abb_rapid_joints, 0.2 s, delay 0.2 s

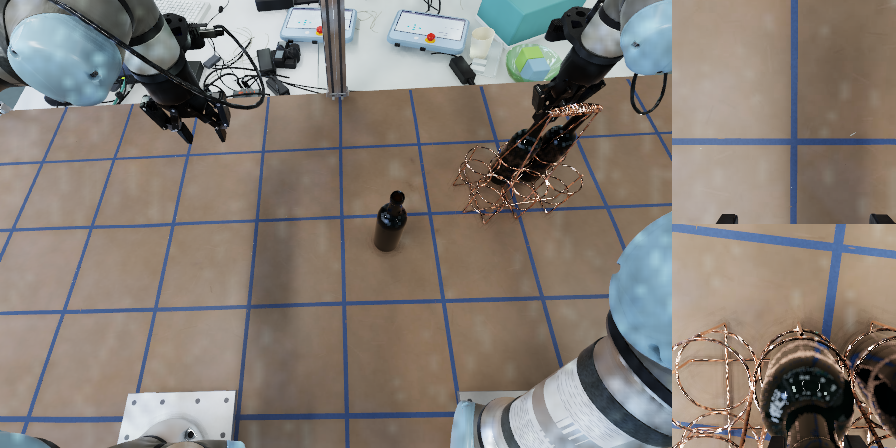R joints 71 -68 76 -99 -90 -27, 664 -454 247, 0 0 -100, 14 -99 0, 30. L joints -90 -101 -80 -89 90 0, 578 251 326, 0 0 -100, 1 -100 0, 63. Camera 176 -16 792, 41 4 -91, -1 -100 -5
T_ROB_R: MoveAbsJ [70.8,-67.9,76.1,-99.4,-89.6,-27.0], vmax, fine, tool0;
T_ROB_R: g_MoveTo 30.4;
T_ROB_L: MoveAbsJ [-89.8,-101.1,-79.8,-88.9,89.9,-0.5], vmax, fine, tool0;
T_ROB_L: g_MoveTo 62.8;

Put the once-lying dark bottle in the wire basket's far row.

T_ROB_R: MoveAbsJ [70.9,-67.7,76.3,-99.6,-89.7,-26.9], vmax, fine, tool0;
T_ROB_R: g_MoveTo 0.0;
T_ROB_L: g_MoveTo 63.1;
